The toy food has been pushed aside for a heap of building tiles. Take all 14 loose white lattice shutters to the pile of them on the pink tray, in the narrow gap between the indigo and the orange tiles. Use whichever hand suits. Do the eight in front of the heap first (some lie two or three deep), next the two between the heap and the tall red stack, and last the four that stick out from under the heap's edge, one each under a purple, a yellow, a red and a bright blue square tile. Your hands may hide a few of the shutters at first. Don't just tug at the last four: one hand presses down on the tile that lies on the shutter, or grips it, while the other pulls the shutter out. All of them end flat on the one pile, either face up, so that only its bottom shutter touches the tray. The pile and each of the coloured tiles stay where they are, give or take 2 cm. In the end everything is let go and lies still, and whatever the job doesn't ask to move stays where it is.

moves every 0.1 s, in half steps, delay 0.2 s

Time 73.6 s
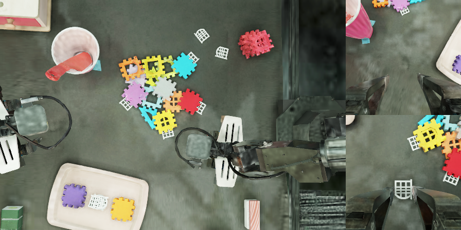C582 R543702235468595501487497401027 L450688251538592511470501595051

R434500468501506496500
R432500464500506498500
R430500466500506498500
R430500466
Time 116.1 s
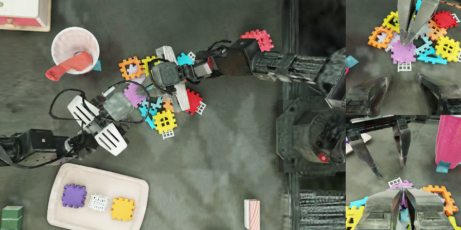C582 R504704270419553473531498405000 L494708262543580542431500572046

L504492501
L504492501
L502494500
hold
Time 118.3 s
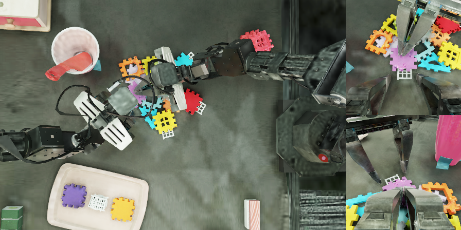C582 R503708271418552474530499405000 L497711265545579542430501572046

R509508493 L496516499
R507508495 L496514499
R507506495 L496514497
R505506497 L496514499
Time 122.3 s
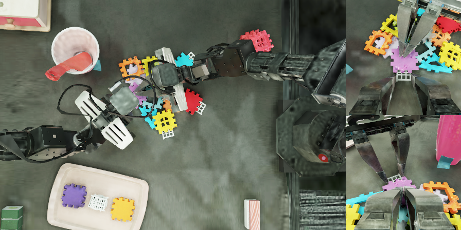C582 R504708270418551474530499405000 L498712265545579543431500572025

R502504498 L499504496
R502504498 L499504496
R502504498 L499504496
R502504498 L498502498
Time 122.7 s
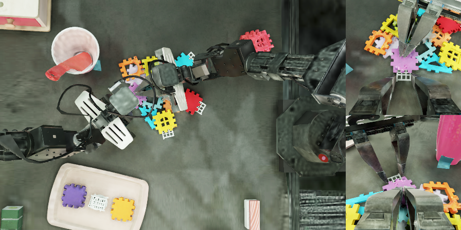C582 R504708270418551474530499405000 L498712265545578543431500572026

R502504498 L498502498
R502504498 L499504496
R502504498 L498502498
R502504498 L498502498
R502502498 L498502498
R502504498 L499502496
R502504498 L498502498
R502504498 L498502498
R502502498 L498502498
R502504498 L498502498
R502506498 L497502495
R502510498 L497500495
R502510498 L491498491
R502510498 L488498488
R504510499 L486496482
R504508499 L484494482
R504508499 L482494481
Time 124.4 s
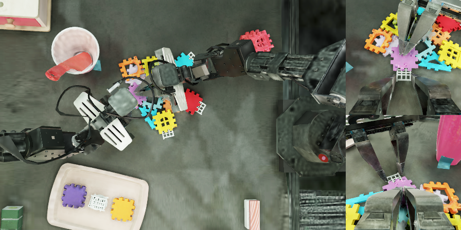C582 R504708270418551474530499405000 L496712264545579542431501572026

R504508499 L481496481
R502508498 L482494483
R504508499 L484490486
R496492501 L487482490
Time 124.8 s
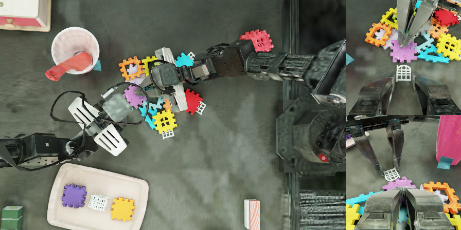C582 R504708270418551474530499405000 L493712260545579542431501572026

R490480503 L493474495
R485474504 L498470498
R483450506 L500458502
R483428506 L500450502
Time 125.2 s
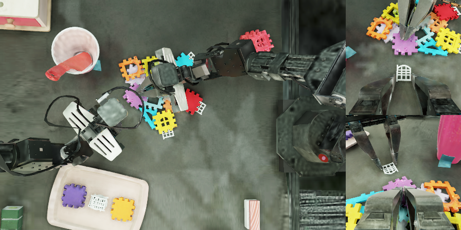C582 R505708270421554473530496405000 L491710258544580541431501572026

R481432505505498507500 L501458504
R479448505505498509500 L504472503
R479460505505498509500 L503482505
R477462505503500510500 L503484505
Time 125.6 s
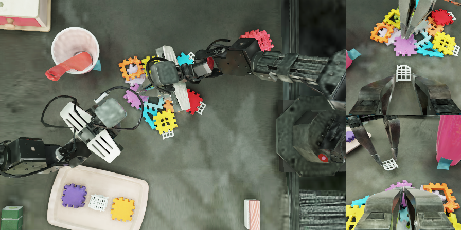C582 R505704270422556472531496405000 L490706258544580541430501572026

R475462506503500510500 L505484507
R475462506503500510500 L505484505
R481470503501500508500 L504488503
R490480503 L503492505
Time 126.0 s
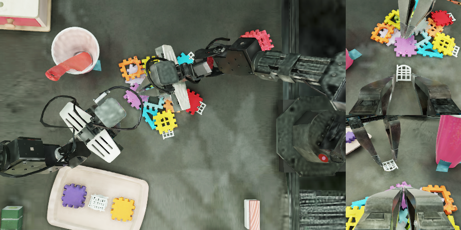C582 R504701271421555473531498405000 L491705258544579542430501572026

R494490501 L504494503
R498496502
hold
hold
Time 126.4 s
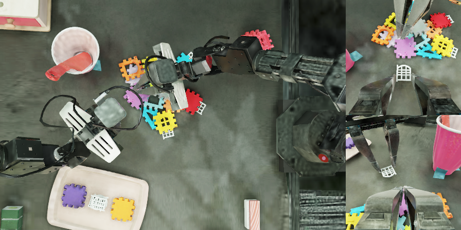C582 R503700271420553473531498405000 L491704259545579542431501572026

hold
L496492471500494500500
L492484442500488500500
L495484439500490500500
L494486430498486498500
L490488430498480498500
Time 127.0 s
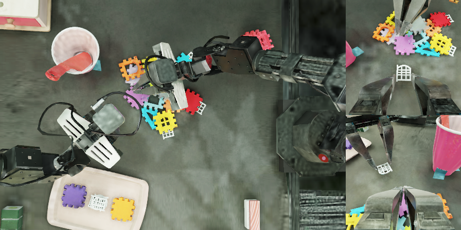C582 R503700271420553473531498405000 L489702251542579545427500568026

L487490421498478500500
L486494413500478502500
L486498415500476502500
L485500419500476502500
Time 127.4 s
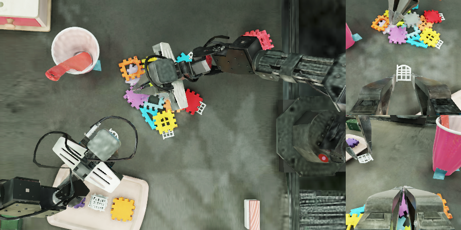C582 R503700271420553473531498405000 L488699240537579549420501560026

L484500417500478502500
L484500417500476502500
L484500417500476502500
L483500419500478502500
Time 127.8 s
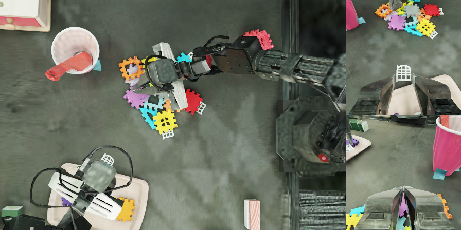C582 R503700271420553473531498405000 L486697224529579554411501546026

L485502425500480502500
L485502435502482502500
L488502446502484502500
L491504464500490500500
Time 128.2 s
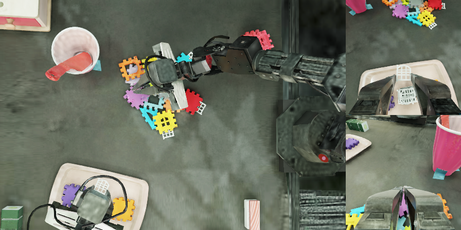C582 R503700271420553473531498405000 L484696213523579557407501536026

L496512473500492500500
L496518475500492500500
L493520477502494502500
L495518477500494500500
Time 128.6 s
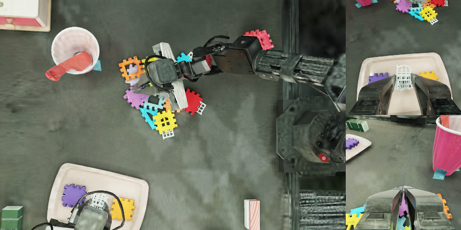C582 R503699271420553473531498405000 L483697208520579558405501531026

L495516479
L496512485
L497516492
L497520493
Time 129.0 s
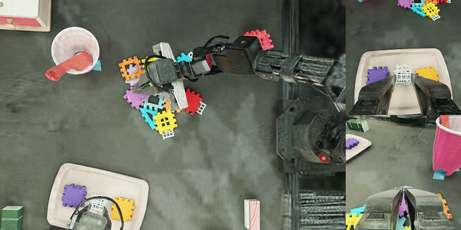C582 R503699271420553473531498405000 L483698205518579558404501529026

L497522493
L499518496
L499512496
L496508497
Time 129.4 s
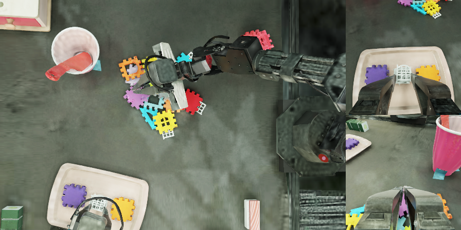C582 R503699271420553473531498405000 L483700205518579558404501528026

L497508495
L496508497
L499508496
L498504498
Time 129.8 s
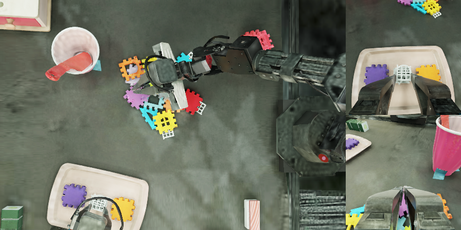C582 R503699271420553473531498405000 L483701205518579558404501528026

hold
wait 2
R508502487501506492500
R516504476502512484500
R521506469504518474500
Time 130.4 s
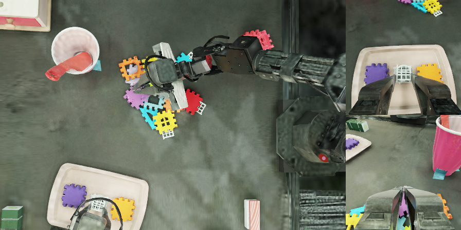C582 R503699271420554474529499404000 L482701204518579559404501528026

R521510467505522468500
R518510470505524466500
R520510475505526464500
R519508479505524466500
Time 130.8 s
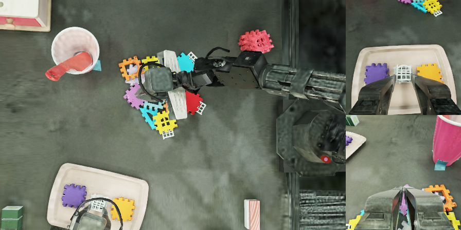C582 R505699267427567486514494401000 L482701204518579559404501528026

R515506482506514473500
R505500491511508481500
R505498493511510481500
R504498488509508481500
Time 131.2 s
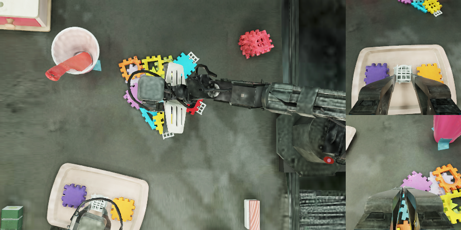C582 R509701263440580494496489401000 L482701204518579559404501528026

R501498490508506485500
R504498488509508483507
R504498486507514483507
R505498482505516482509
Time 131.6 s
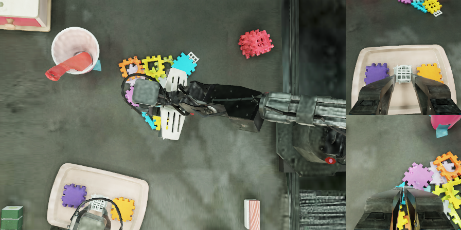C582 R511702261452588501482491402003 L482701204518579559404501528026

R505498480505518482506
R505498480502520484507
R505502480500520486505
R505504479500520488508
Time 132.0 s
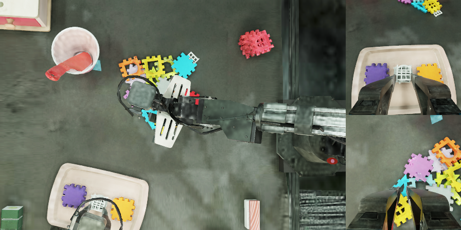C582 R513701258463593507466493406012 L482701204518579559404501528026

R507506479499522490505
R507510477499522492507
R507510479499520494505
R507512479501520494508
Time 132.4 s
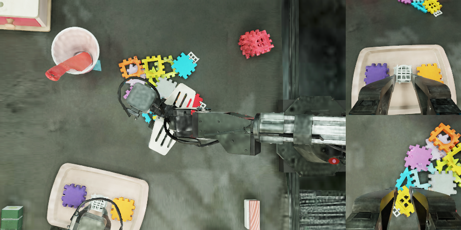C582 R515700255469594510452493413019 L482701204518579559404501528026

R507512479501522496505
R507512477502522498507 L500500500500500502514
R507510477504520501505 L500500500500500500508
R509512477506520501508 L505484509500506500500
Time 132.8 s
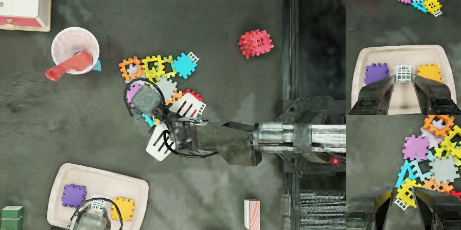C582 R516700251473595515436493424029 L483701204518579559404501528033

R511512477506520503505 L510468518498512498500
R515512480508520503507 L524468542497524493500
R517512480510520503505 L538474562495534489500
R517512480512518504508 L545488577494538489500
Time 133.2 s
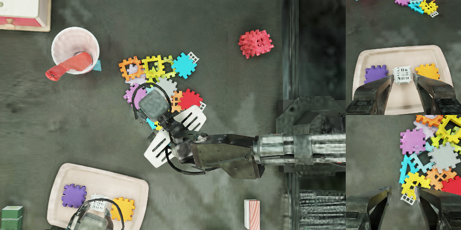C582 R517701249473594521425493434037 L484699206523579556407502536034

R515510478512518504505 L547494580494540489500
R515510480514518504500 L545498577494540489495
R517512480516518504500 L546500575494542489495
R519514481518518503500 L544500575494542489495
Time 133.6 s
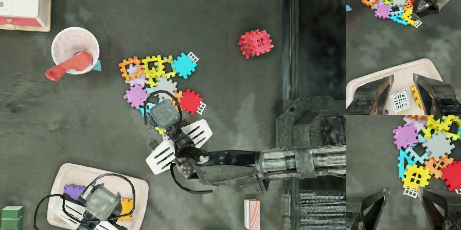C582 R519700245473592530415492447044 L492698218541579546419509557032

R519518482518520501500 L544502575494542489495
R519520482520520501500 L542502573495542489495
R514516484522520501500 L540502574495542489495
R512516484522518501500 L540502572495542491495
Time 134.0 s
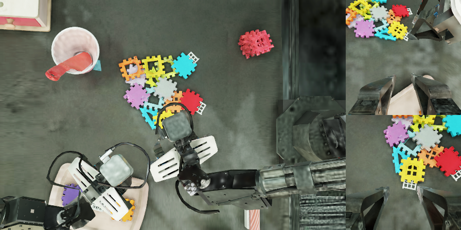C582 R522701243476588542408494462044 L500699231556577530437516576025

R510516483522518499500 L540502572493542491495
R506526499518516499500 L540500572494540489495
R502536512516514498500 L538504572494540489495
R500528514510506497500 L520508545495526495495
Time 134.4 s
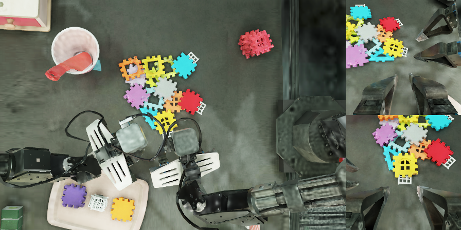C582 R524703241482582554403496475044 L508699244566574512460522589018

R499518508507500497500 L523510536495524495495
R499512504 L531512527494526497495
R499510506 L534510531494526497495
R499510504 L522508529498518498495
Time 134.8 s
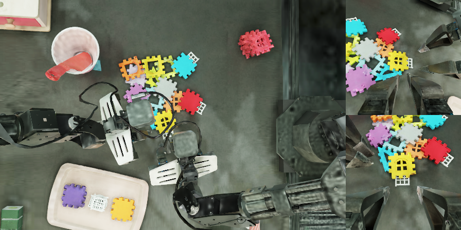C582 R524706242485581557402497478044 L514701251571571497478527594009

R499510504 L522508517500514498495
R499508504 L523510507498510498500
R498504502 L524508503496508497500
L521504505496506497500
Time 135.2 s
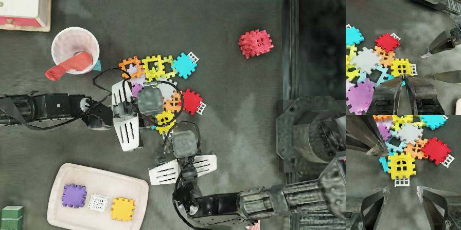C582 R524707242485580558403498477044 L517703254571570490487527595000

L519504509
L519504507498504498500
L520502505
L517502507498502500500
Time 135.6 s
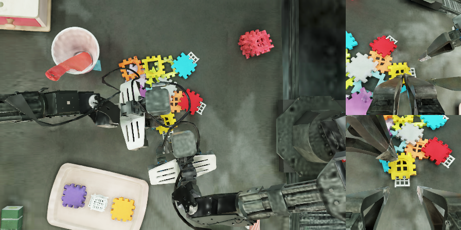C582 R524707242485580558403498477044 L520704254571569487490527596000

L509502507
L505500507
L503498507
L503496508
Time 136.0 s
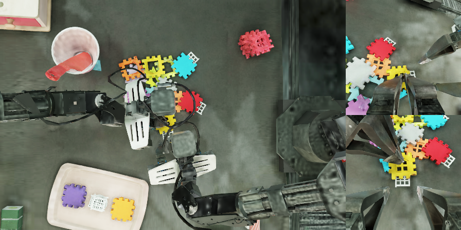C582 R524707242485580558403498477044 L522704254570570486492527596000

L501498506
L503498508
L503498507
L502498502
hold
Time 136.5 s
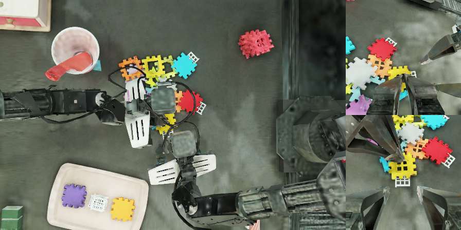C582 R524707242485580558403498477044 L522704255571569486492528596000

hold
hold
R501506510 L502504498
R499512522 L504510499
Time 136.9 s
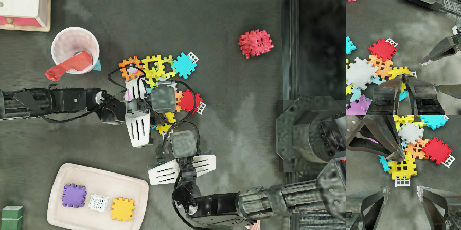C582 R524707242485580558403498477044 L522704255571569486491528596000

R498516526 L508512499
R503512523 L506506499
R508516511 L502508500
R507518505 L500510498
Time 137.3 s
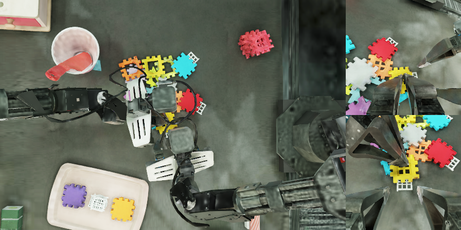C582 R523708245484580558403497477044 L523706255571569486491529595000

R507520505 L500512498
R508518503 L496514497
R507516505 L492514499
R509514505 L490514497
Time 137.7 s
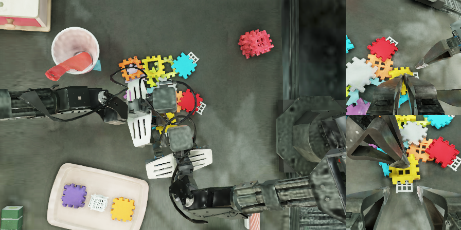C582 R523711245484580558403497477044 L523707255571569486491528595000

R509512505 L486516496
R509508505 L488512496
R509508505 L488512498
R511508506501500496495 L490510499
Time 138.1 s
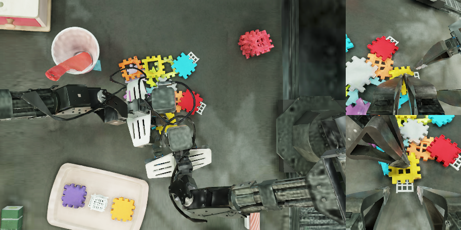C582 R522712245484580558403497477044 L523708255572568486491529595000

R512508504501500496495 L492508497
R512508504501500496492 L490508497
R510508503500500498492 L490508497
R508508503500500498492 L492508499
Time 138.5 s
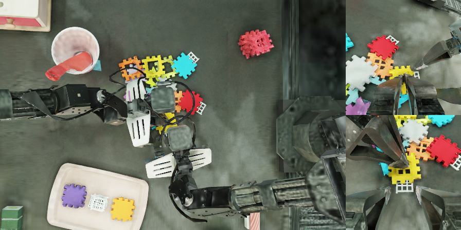C582 R523712246484579559403497477037 L523708255572568486491529595000

R508508503500500498492 L494506497
R508508501500500498492 L494506497
R506506501500502498492 L496504499
R506506499498502498492 L496504499
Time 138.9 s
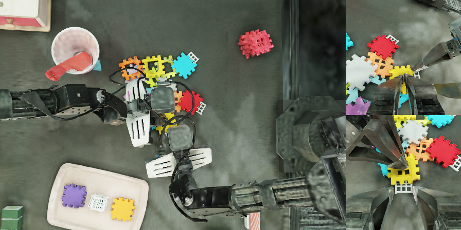C582 R523712246484579559403497477028 L523708255572568486491529595000

R506506499498500498495
R506506501500500498495 L498504500
R506506499500502498506
R506506499
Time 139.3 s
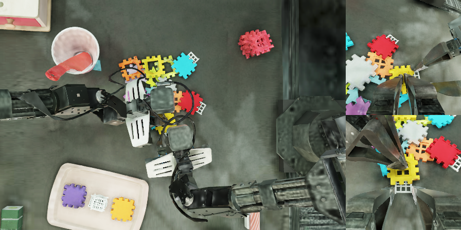C582 R523712246484579559403497477027 L522708255571569486491528596000

R506506499
R508506501
R506506501
R506506501
R508506501
R508506501
R508506501
R506506499
R506506499
R506506501
R510508501
R508506501
R506506499
R506506499 L498506500
R506506499 L498508500
R508506501 L500508500
